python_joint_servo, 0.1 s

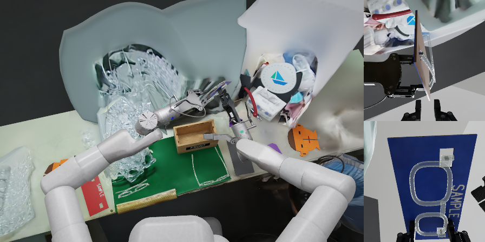R joints 77 49 -118 -86 -17 45 -49, 604 -200 283, 87 35 34, -47 44 76, 46. L joints -77 26 80 -83 120 -14 6, 571 -126 318, 50 -84 -22, 85 44 28, 19. Camera 73 -12 1133, 44 -2 -90, -6 -100 -1
right.servo_j([1.348, 0.853, -2.062, -1.508, -0.301, 0.790, -0.847])
right.gripper.move(0.046)
left.servo_j([-1.349, 0.450, 1.401, -1.454, 2.094, -0.240, 0.112])
left.gripper.move(0.019)

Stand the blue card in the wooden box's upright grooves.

right.gripper.move(0.000)
left.servo_j([-1.331, 0.432, 1.396, -1.432, 2.083, -0.219, 0.109])
left.gripper.move(0.020)
